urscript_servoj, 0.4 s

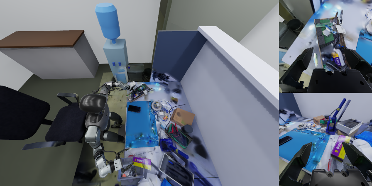R joints -10 -20 -59 -35 6 53 79, 243 -275 165, 89 38 -25, 38 -92 -4, 82. L joints 10 74 30 -12 -100 43 36, 270 365 90, 66 29 -69, 41 -91 1, 82. Camera 312 -196 892, 1 53 -85, 100 -1 0
servoj([-0.1692, -0.3514, -1.0243, -0.6147, 0.1043, 0.9256, 1.3812]) # right
rq_move(0) # right
servoj([0.1798, 1.2844, 0.5157, -0.2081, -1.7397, 0.7470, 0.6306]) # left
rq_move(0) # left

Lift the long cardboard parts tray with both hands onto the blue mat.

servoj([0.1799, 1.2914, 0.5331, -0.2029, -1.7430, 0.7444, 0.6334]) # left
